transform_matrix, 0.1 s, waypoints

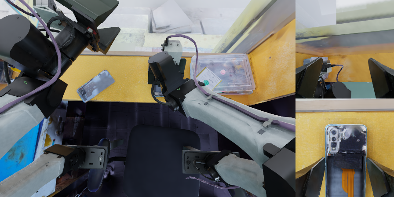R 336 -63 41, 73 6 -68, 2 -100 -7, 75. L 374 83 286, 87 -50 -5, -5 -18 98, 86. Camera 108 -19 578, 22 3 -97, 4 -100 -2
right matrix: 0.683 0.019 0.731 0.336 -0.038 -0.997 0.061 -0.063 0.730 -0.070 -0.680 0.041; gripper: 0.075
left matrix: 0.498 -0.048 0.866 0.374 0.849 -0.175 -0.498 0.083 0.176 0.983 -0.046 0.286; gripper: 0.086

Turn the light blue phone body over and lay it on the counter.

right matrix: 0.673 0.003 0.739 0.341 -0.013 -1.000 0.015 -0.070 0.739 -0.019 -0.673 0.039; gripper: 0.034
left matrix: 0.491 -0.046 0.870 0.375 0.853 -0.178 -0.490 0.084 0.178 0.983 -0.048 0.285; gripper: 0.087
